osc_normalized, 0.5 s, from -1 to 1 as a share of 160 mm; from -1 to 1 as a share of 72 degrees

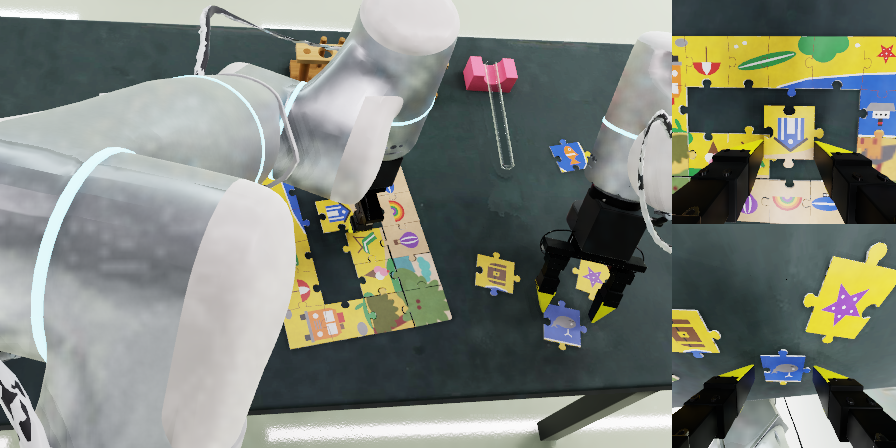R 471 -272 26, -49 12 -86, -23 -97 0, 65. L 625 26 30, 0 0 -100, 98 18 0, 51. Camera 145 206 850, 48 -16 -86, -7 -99 15

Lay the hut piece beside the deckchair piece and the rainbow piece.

[0.000, 0.000, 0.000, 0.000, 0.000, 0.000, -0.54, 0.054, -0.163, -0.073, 0.000, 0.000, 0.000, -0.04]
